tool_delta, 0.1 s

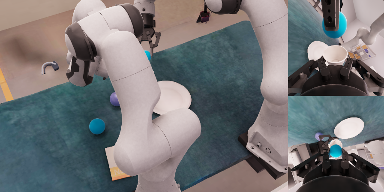R 6 936 1120, 2 61 -79, 100 -5 -1, 37. L 16 1004 1033, 95 26 -16, 11 -79 -61, 64. Camera 1118, 0 73 68, 100 0 0

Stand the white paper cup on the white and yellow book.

R497500528500500500463 L500500500500500500501
